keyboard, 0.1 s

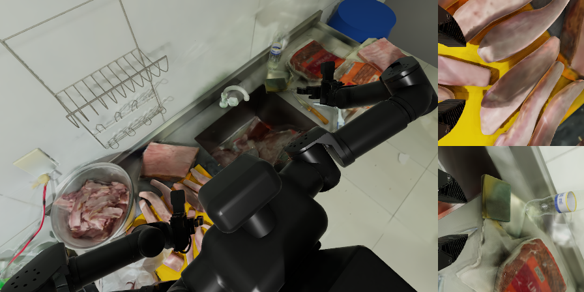R 423 890 774, -19 69 70, 98 8 19, 42. L -123 967 155, 1 95 31, 99 -5 12, 72. Camera 1033, 0 89 46, 100 0 0

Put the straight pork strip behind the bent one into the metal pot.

L> f6 w1 x17
